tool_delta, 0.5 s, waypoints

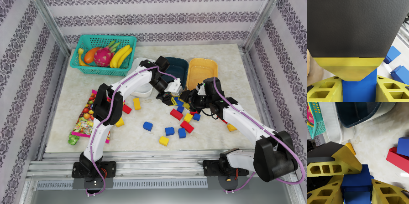R 118 798 448, -70 60 38, 52 80 -29, 31. L 94 809 455, 69 61 -39, -49 -1 -87, 31. Camera 939, -2 87 49, 100 2 0

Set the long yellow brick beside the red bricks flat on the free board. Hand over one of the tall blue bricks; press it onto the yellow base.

R500504503499500501469 L502501502500501500515
